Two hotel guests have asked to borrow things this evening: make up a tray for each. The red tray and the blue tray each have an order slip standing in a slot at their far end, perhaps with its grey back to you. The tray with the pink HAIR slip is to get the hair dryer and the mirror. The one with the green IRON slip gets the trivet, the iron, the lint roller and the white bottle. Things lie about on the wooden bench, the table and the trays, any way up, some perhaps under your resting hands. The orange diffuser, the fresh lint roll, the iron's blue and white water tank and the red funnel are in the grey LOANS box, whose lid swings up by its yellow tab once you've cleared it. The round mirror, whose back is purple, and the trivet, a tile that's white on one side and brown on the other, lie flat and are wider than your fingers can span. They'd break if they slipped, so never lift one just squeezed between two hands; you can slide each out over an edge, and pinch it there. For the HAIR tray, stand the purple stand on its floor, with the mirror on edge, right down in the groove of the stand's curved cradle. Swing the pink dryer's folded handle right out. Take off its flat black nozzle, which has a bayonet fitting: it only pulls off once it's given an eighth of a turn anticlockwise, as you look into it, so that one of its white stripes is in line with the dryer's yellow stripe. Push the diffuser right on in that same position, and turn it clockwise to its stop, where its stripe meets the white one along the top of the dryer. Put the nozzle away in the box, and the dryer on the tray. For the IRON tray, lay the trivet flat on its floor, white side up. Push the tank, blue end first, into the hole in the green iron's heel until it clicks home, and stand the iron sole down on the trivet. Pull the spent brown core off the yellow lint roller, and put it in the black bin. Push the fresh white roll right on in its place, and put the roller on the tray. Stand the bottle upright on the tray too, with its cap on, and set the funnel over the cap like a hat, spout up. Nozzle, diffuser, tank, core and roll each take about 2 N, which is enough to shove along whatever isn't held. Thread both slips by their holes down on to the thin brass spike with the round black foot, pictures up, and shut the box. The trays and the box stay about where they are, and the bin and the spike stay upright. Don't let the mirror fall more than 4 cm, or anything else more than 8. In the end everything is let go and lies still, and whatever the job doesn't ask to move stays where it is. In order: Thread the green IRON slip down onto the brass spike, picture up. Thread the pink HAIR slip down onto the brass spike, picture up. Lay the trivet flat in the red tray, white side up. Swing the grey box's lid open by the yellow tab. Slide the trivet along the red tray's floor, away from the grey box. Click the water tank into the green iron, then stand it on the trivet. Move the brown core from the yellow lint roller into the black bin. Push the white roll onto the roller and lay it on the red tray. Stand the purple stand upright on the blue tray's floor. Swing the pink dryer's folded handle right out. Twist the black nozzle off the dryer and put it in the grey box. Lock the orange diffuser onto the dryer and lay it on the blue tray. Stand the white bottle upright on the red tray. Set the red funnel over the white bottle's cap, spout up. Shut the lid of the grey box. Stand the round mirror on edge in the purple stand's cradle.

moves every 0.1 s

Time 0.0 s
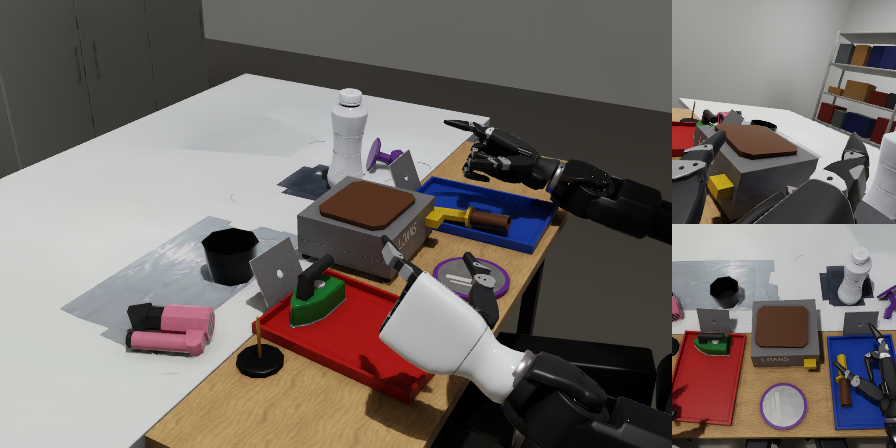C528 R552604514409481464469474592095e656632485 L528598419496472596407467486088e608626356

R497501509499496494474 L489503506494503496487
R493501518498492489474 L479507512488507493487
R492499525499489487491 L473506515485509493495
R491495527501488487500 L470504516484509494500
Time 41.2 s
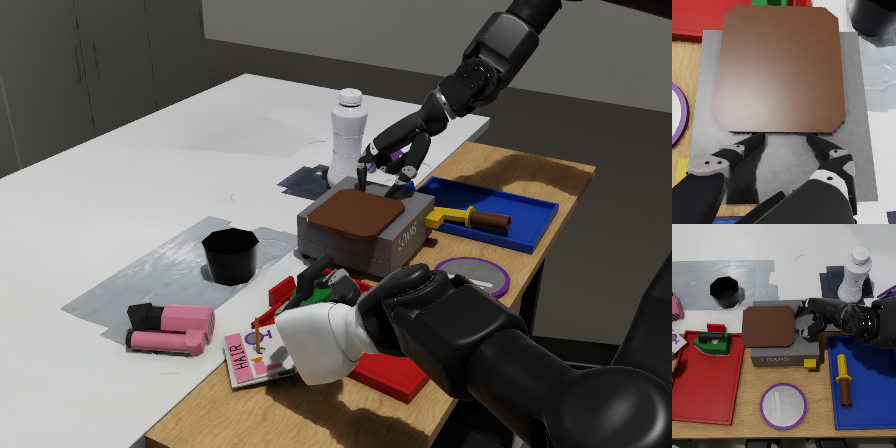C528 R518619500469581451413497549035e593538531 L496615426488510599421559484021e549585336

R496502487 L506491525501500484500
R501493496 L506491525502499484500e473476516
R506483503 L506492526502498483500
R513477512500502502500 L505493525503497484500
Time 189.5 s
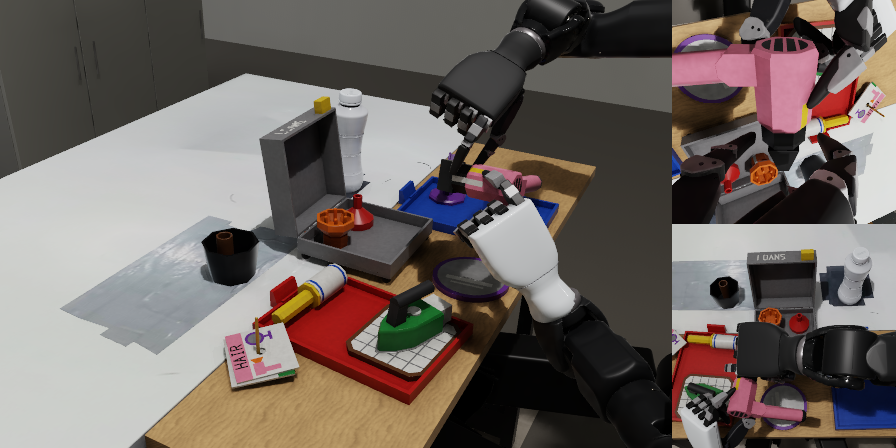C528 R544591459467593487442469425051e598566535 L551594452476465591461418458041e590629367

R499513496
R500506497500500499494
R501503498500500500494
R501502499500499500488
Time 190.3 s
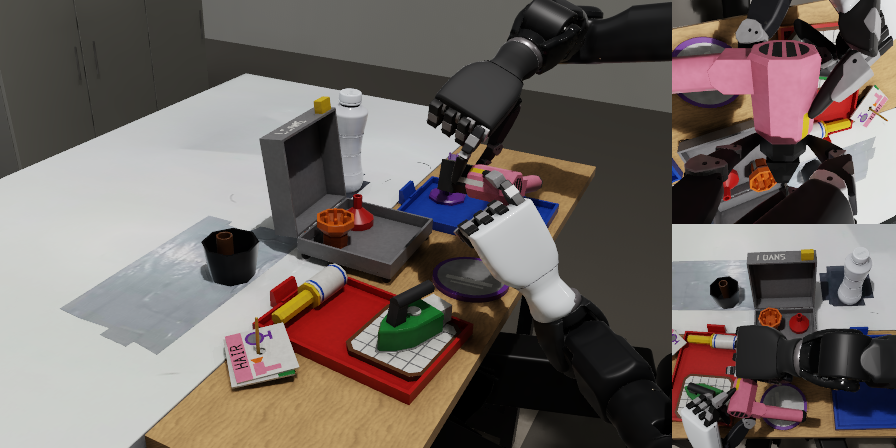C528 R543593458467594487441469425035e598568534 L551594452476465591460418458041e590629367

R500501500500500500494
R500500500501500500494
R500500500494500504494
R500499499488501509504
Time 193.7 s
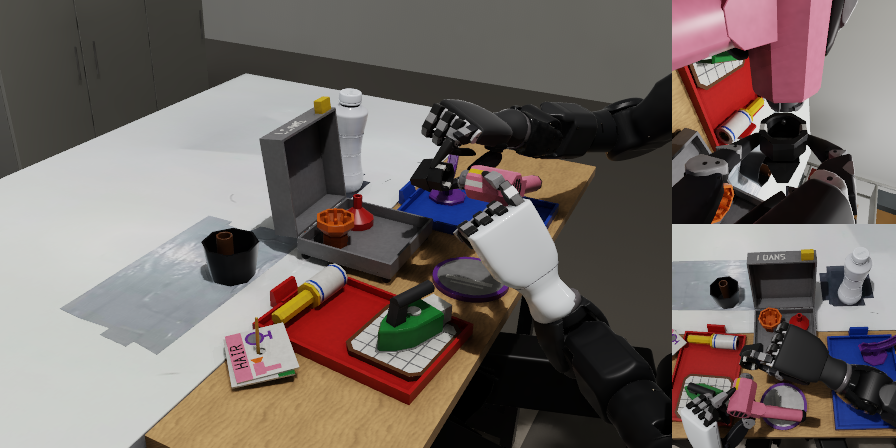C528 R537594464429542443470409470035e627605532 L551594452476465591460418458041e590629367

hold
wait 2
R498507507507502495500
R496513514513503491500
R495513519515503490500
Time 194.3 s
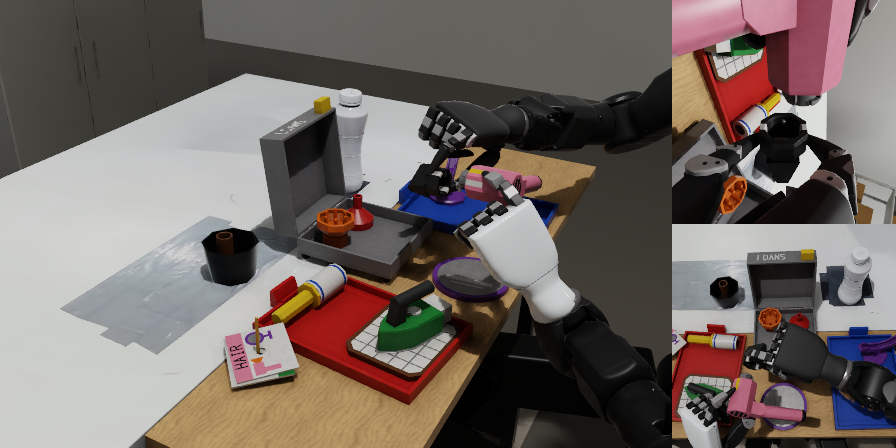C528 R536598467433554449461416462035e625602534 L551594452476465591460418458041e590629367

R494512521515504490500
R494512520516504490500
R494512519516503491500
R494511519516503491500
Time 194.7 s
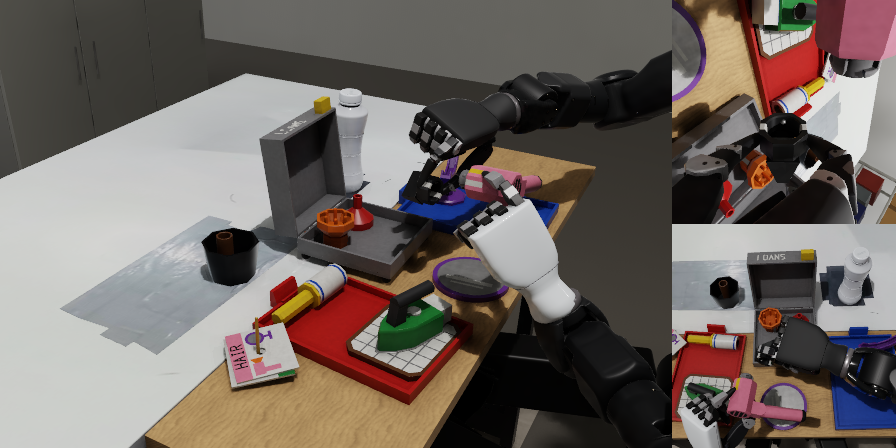C528 R534604473441572465448432448035e622594539 L551594452476465591460418458041e590629367

R493512520516504490500
R493512520516504491500
R492512519516504491500
R493512519515504490500
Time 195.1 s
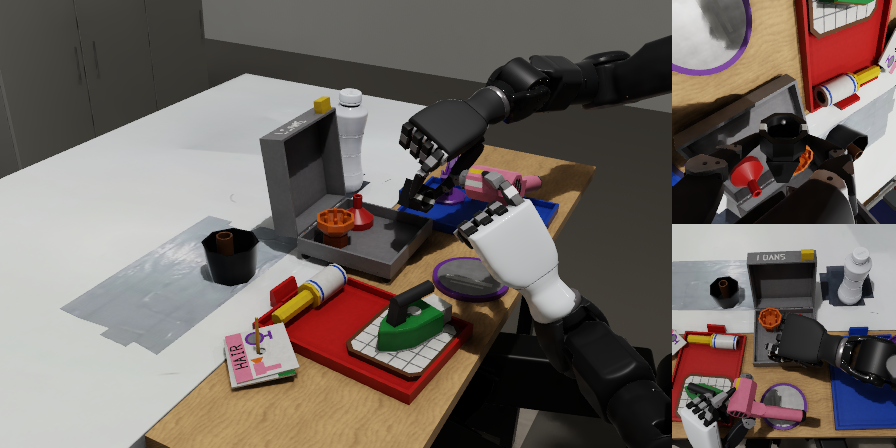C528 R533611481452586484436453439035e616587540 L551594452476465591460418458041e590629367

R492511519515504490500
R492511518515503490500
R492512516515503490500
R493511514515502491500
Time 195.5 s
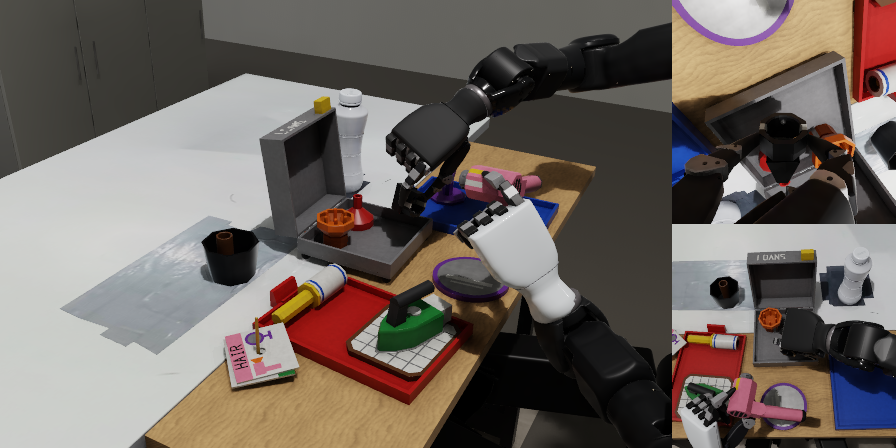C528 R531617489465594505427476435035e610580540 L551594452476465591460418458041e590629367

R494509510512501493500
R495506508510501494500
R497504505506501496500
R497503503505501497500
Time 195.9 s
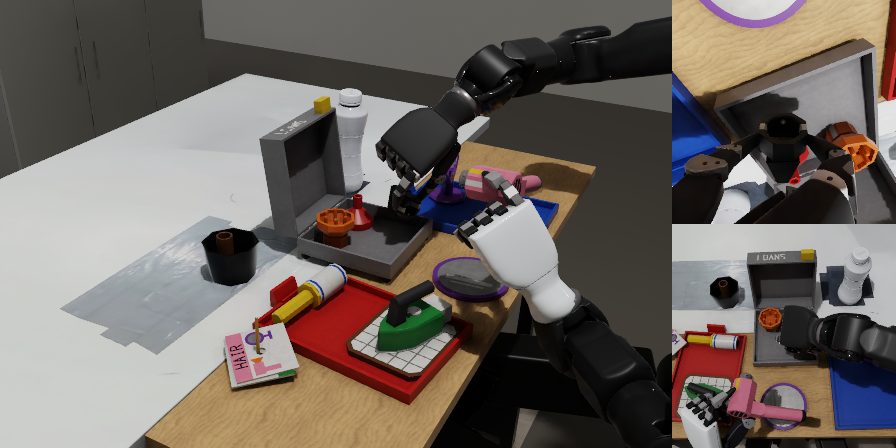C528 R529620492473595515425489435035e605576537 L551594452476465591460418458041e590629367

R498505504505501497500
R499506505505501496500e492489497
R499505505506500496500e491488497
R496503506506501497500
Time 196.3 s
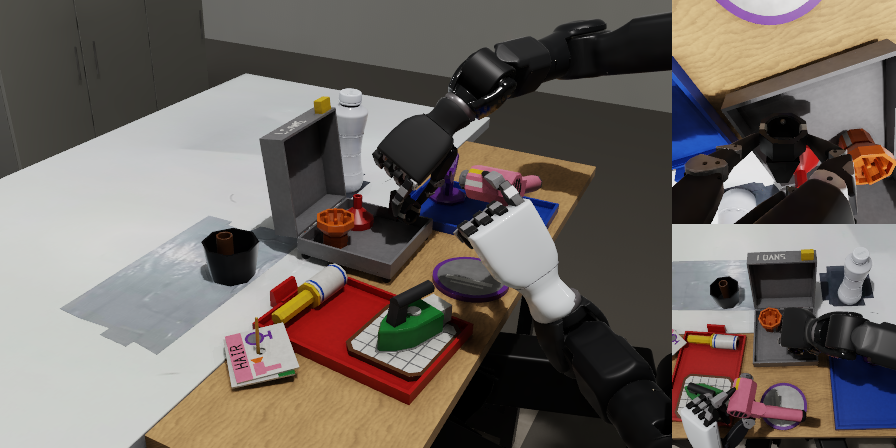C528 R529622494478595522424497435035e602573536 L551594452476465591460418458041e590629367

R496503505505501498500
R498503503504501498500
R500502502
hold
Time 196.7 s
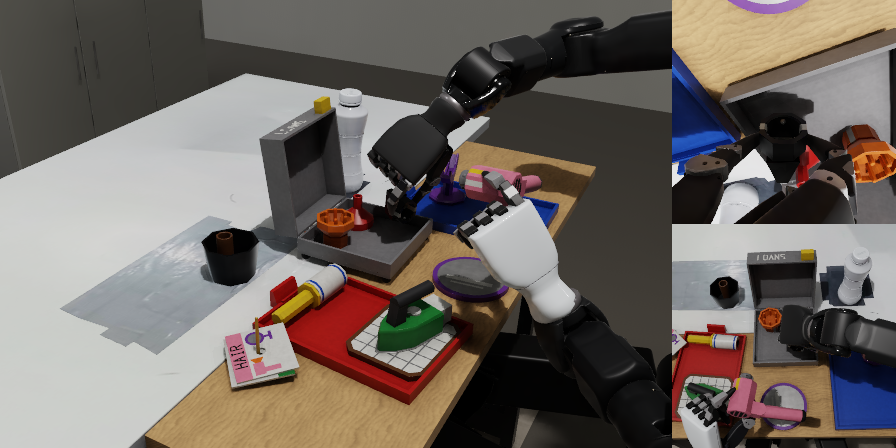C528 R528623494480595525423501436035e601572535 L551594452476465591460418458041e590629367

hold
hold
hold
hold
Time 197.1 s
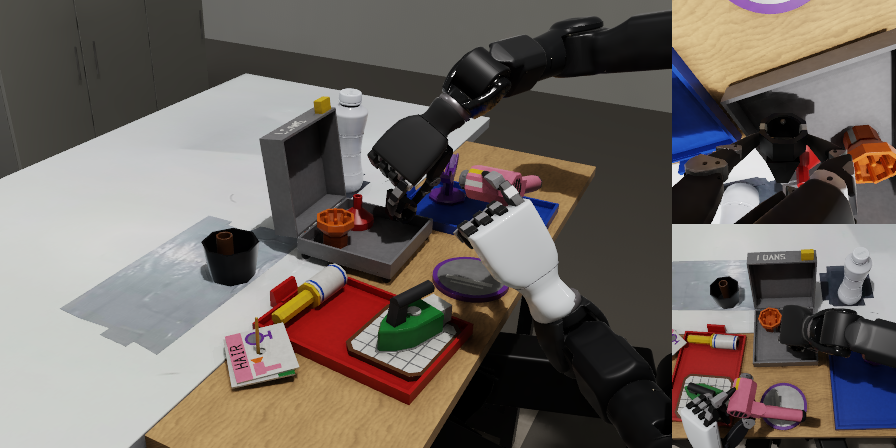C528 R528623495480595526423501436035e601572535 L551594452476465591460418458041e590629367

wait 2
R500508500
R500515500
R500518499
R502519498
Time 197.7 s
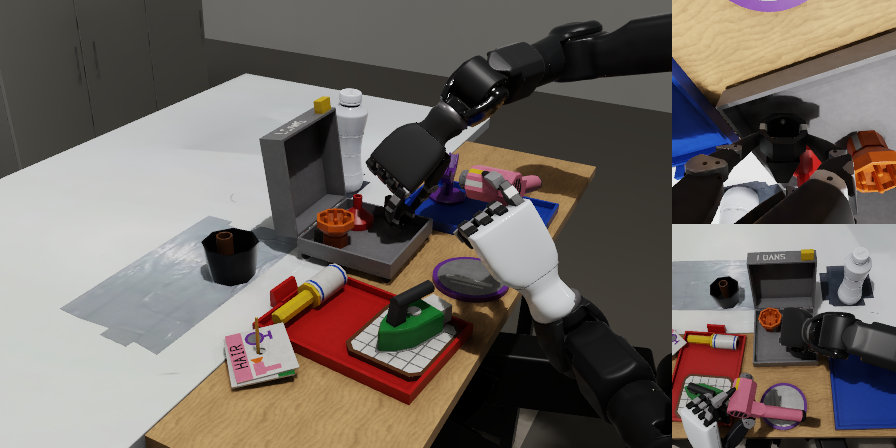C528 R528627495480594527423502436035e601574534 L551594452476465591460418458041e590629367

R502515498
R501511498
R501506499499500501526
R501502499499500501526
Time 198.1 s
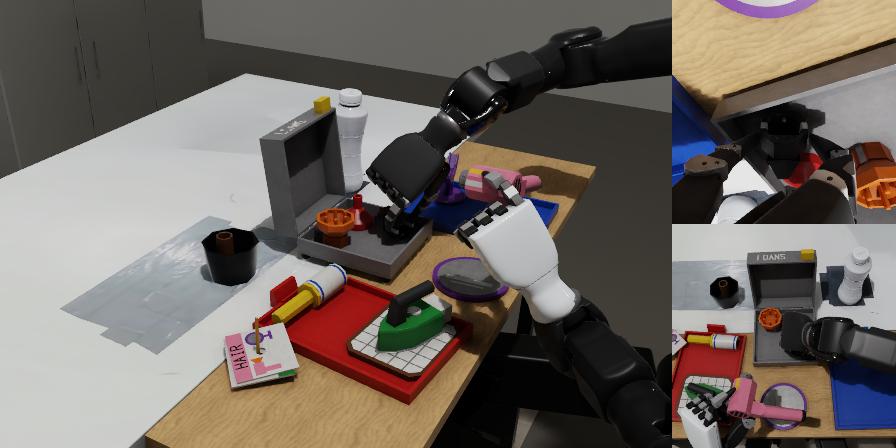C528 R528630495480594527423502436044e601576534 L551594452476465591460418458041e590629367

R501501498499500500515e500496502
R500500498499500500505e499494502
R500487499
R500473499
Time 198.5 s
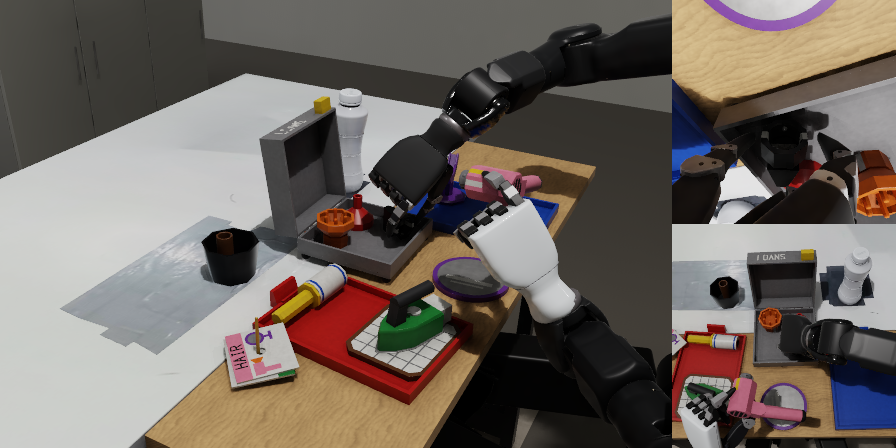C528 R529629494481595526424503435051e600574534 L551594452476465591460418458041e590629367

R496468497500504502500
R490469496499508501500
R486478494498510500511
R482485494498511501511
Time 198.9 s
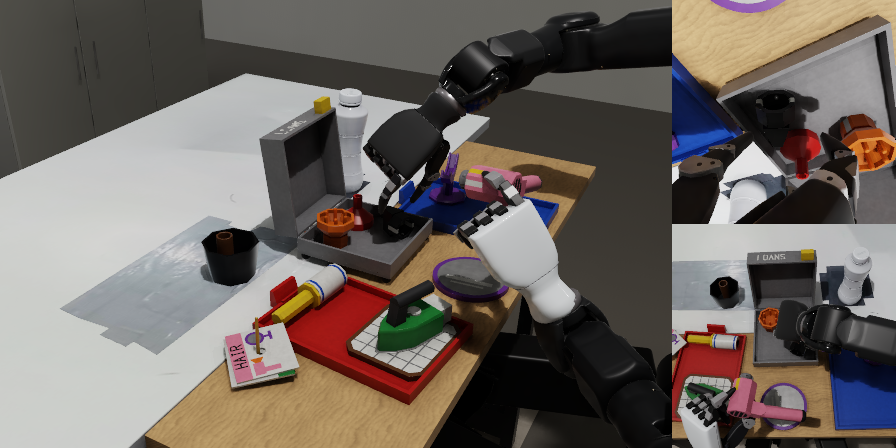C528 R526620494484595527417502444057e597569532 L551594452476465591460418458041e590629367

R477490493498515500507
R474491492498517499500
R472491488497516500512
R473492487497514501512
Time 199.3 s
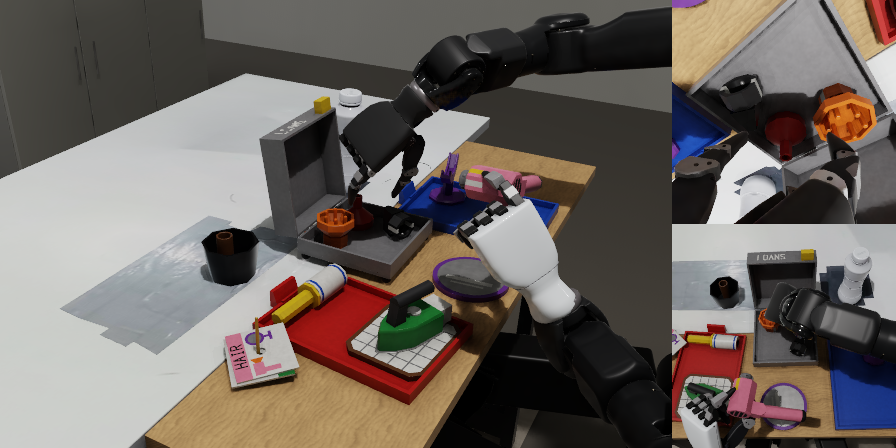C528 R516617493490595528406501465066e590568523 L551594452476465591460418458041e590629367

R476495489498514500507
R479497490498513500500
R482497490498511500500
R489498492499506500500
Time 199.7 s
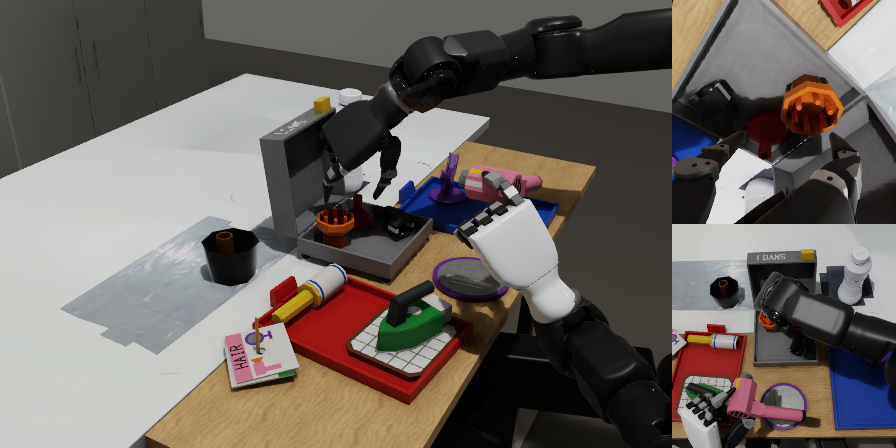C528 R509616492495596528402501480068e584567514 L551594452476465591460418458041e590629367

R491499493499505500505
R491499495499506500505
R490499495499507500500
R491499494499506501500
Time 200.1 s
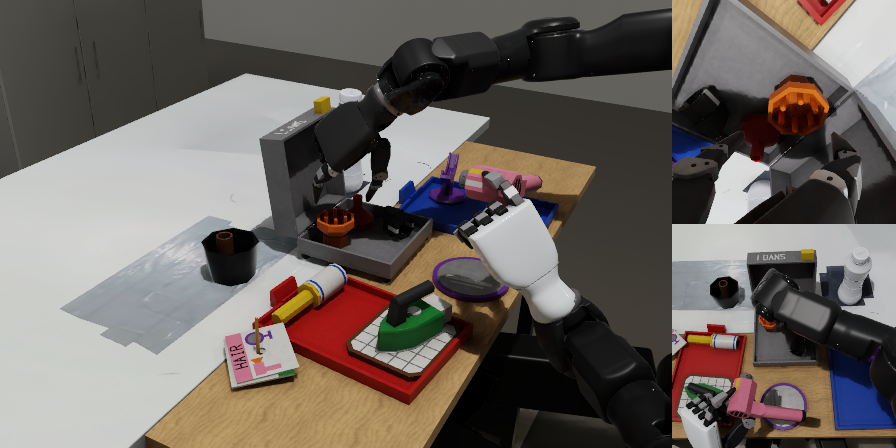C528 R505616491498596527401501488070e582566509 L551594452476465591460418458041e590629367

R491499494499505501500
R492499495498505501500
R493498496499504501500
R495498496
